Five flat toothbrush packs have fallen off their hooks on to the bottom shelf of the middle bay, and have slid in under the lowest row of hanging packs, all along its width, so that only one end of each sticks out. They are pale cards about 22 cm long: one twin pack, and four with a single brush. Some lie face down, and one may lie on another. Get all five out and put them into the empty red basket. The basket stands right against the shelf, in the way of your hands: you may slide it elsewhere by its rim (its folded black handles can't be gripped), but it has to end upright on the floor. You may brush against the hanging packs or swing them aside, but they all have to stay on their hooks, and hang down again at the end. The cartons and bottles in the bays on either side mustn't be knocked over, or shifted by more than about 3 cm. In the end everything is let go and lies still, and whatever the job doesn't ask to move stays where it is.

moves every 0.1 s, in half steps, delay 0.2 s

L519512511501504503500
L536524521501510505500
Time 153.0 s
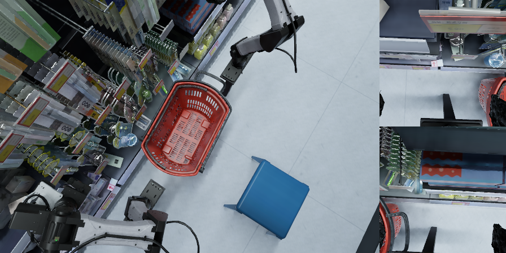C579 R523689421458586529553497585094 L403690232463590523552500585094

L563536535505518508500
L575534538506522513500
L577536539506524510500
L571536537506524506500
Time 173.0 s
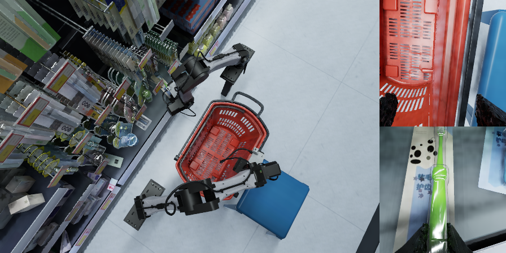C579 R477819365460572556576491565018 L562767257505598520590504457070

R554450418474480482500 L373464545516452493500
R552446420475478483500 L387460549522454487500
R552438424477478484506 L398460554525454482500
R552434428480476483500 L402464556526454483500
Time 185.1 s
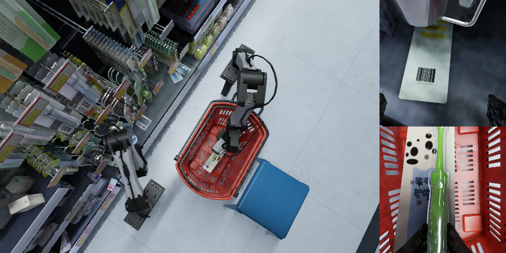C579 R543809285482595474420500560018 L407812267428568515518497598090

R517560445481488496500 L500500477495498504500
R516556449480490498500 L500500477495498504500
R515556451480490498500 L500500477495498504500
R517554459480492498500 L500500477495498504500
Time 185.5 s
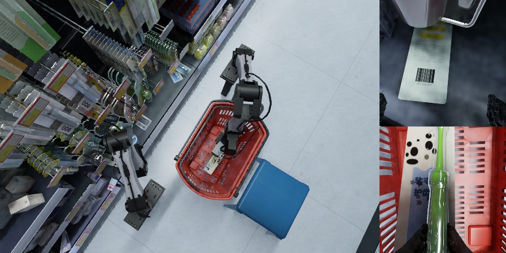C579 R543822283483595474418501557018 L407812267428568515518497598090

R520556463480492498500 L500498477495498504500
R522556467480492498500 L501498479
R524556468480492498500 L500498481
R522556467480494498500 L501498482
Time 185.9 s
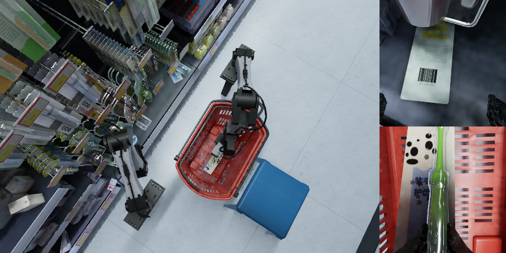C579 R544834284484595474417501556018 L407813266427567514517498598090

R521554468480494498500 L501498482
R521554468480494498500 L501498479
R520558477484496495500 L502498480
R525558489489494496500 L502498480
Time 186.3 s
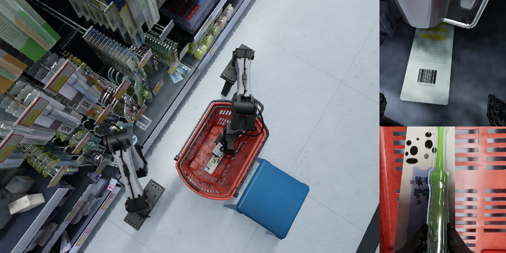C579 R545844284483594471417502555018 L406812266427567515517497598090

R530554497492494493500 L502498480
R530546501493494491500 L502498480
R530542501495494492500 L502500480
R528530500496494491533 L502500480
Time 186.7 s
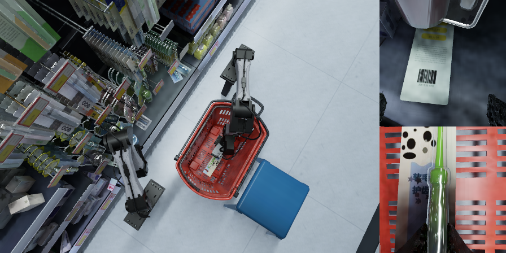C579 R545851283481593468417502555018 L406812266427567515517497598090

R528520500496494491533 L502498480
R524510495495494492518 L502500480
R519502488494496494500 L502500480
R519502488494496494500 L502498480
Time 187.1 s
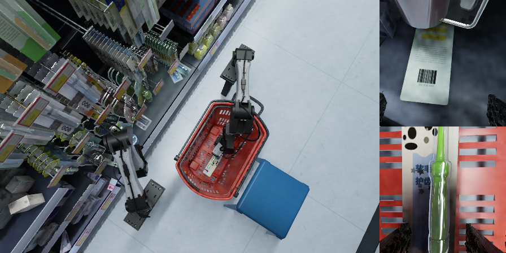C579 R546856284483593468416503555050 L406812266427567515517497598090

R517502487494496494500 L502498480
R517502487494496494500 L502500480
R517502487493496496500 L502500480
R517502487493496496500 L502498480
R517502487493496496500 L502498480
R517502487494496494500 L502500480
R516502489494496494500 L502500480
R514500488493496496500 L502498480
R512500488493496496500 L502498480
R512500488493498496500 L502500480
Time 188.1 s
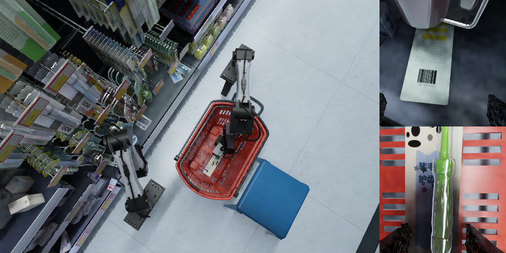C579 R547856284483593468416504554050 L406812266427567515517497598090

R512500488493498496500 L502500480
R509500489493498496500 L502498480
R510500487493498496500 L502498480
R509500489493498496500 L502500480
R509500489495498497500 L502500480
R509500489494498499500 L502498480
R509500489494498499500 L502498480
R509500489493498496500 L502500480
R509500489493498496500 L502500480
R509500489493498496500 L502498480
R509500489495498497500 L502500480
R509500489494498499500 L502500480
R509500489494498499500 L502498480
R509500489493498496500 L502498480
R509500489493498496500 L502500480
R509500489493498496500 L502500480
R507500488495498497500 L497502482
R507500488494498499500 L491506483
R507500488494498499500 L490508482
R507500488495498497500 L488508488496498500500
R509500489493498496500 L488510493
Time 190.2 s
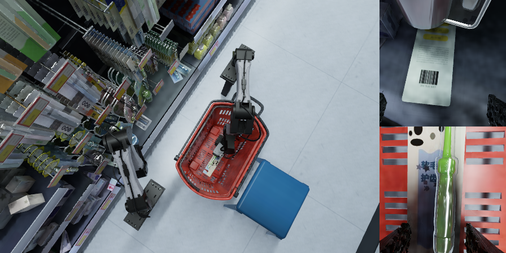C579 R548856284484593468416504554050 L406813266427567514517498599090

R509500489493498496500 L491510495
R509500489493498496500 L492512493
R507500488494498499500 L495514492
R507500488494498499500 L494514494499504495500
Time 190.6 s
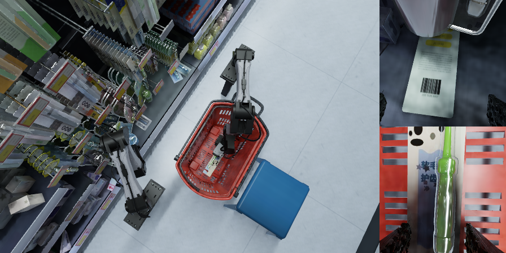C579 R548856284484593468416504554050 L403813266426566512515499599090

R507500488495498497500 L495516497500504493500
R509500489493498496500 L497516498501504494500
R509500489493498496500 L498516499500504496500
R507500488495498497500 L500518500500504496500
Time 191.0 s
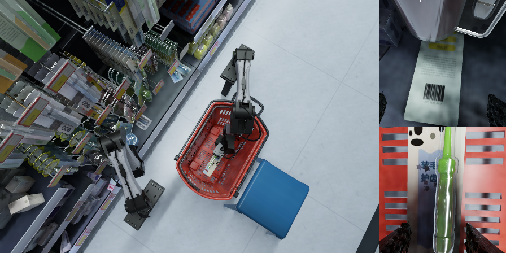C579 R548856284484593468416504554050 L400815265426566511515500599090

R506500490494498499500 L498518499500504496500
R506500490494498499500 L498518499501504494500
R507500488495498497500 L499518497501504494500
R509500489493498496500 L501520498501504494500
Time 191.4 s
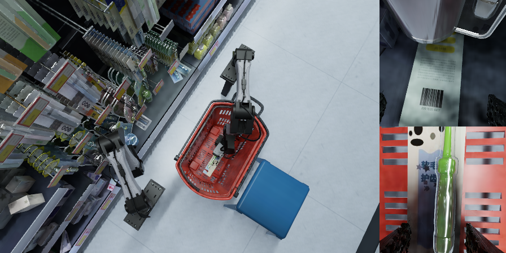C579 R548856284484593468416504554050 L399817266426566511515500599090

R509500489493498496500 L503520499500504496500
R509500489495498497500 L504520498500504496500
R506500490494498499500 L504522498500504496500
R506500490494498499500 L505520496500504496500
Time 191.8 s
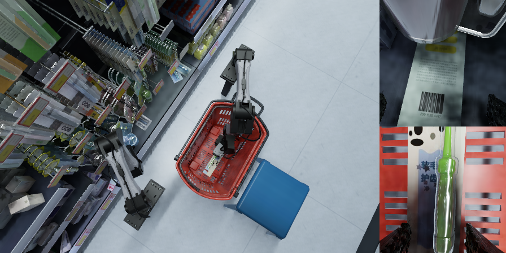C579 R548856284484593468416504554050 L398819266426567511515500599090

R509500489495498497500 L507520497501504494500
R509500489493498496500 L507520497501504494500
R509500489493498496500 L505520499
R509500489495498497500 L508522498
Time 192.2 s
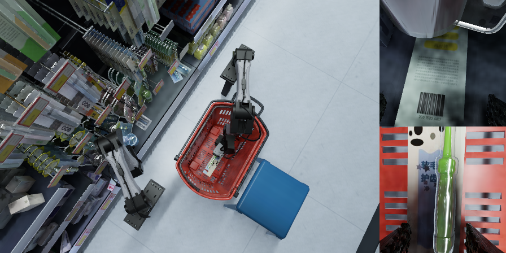C579 R548856284484593468416504554050 L397821266427567511515501599090

R507500488495498497500 L509522496
R507500488494498499500 L509520496
R507500488495498497500 L509522496
R507500488495498497500 L509522496
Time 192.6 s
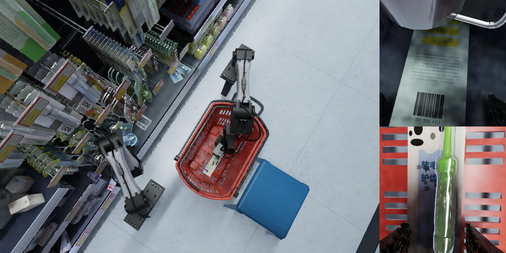C579 R548856284484593468416504554050 L397824266427567511515501599090

R509500489493498496500 L509520496
R509500489495498497500 L510522494
R508500491495498497500 L500500500500500500500
R506500490494498499500 L500500500
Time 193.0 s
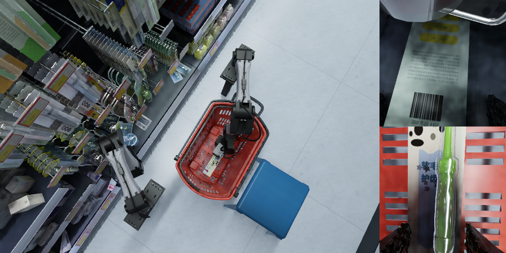C579 R548856284484593468416504554050 L397825266426566511515500599090

R506500490495498497500
R508500491495498497500 L504502498
R508500491495498497500 L504502498499500497495
R508500491495498497500 L504502498499500497495
